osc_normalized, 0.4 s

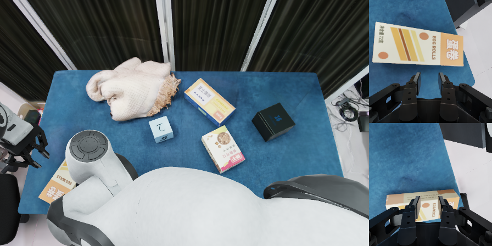R 279 286 148, -8 36 -93, -89 39 23, 30. L 349 461 132, -32 -14 -94, -89 39 24, 30. Camera 188 -13 874, 37 0 -93, 1 -100 0

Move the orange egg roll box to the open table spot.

[-0.004, 0.086, -0.127, 0.017, 0.003, -0.030, 0.29, 0.000, 0.010, -0.093, -0.016, 0.019, -0.029, 0.30]
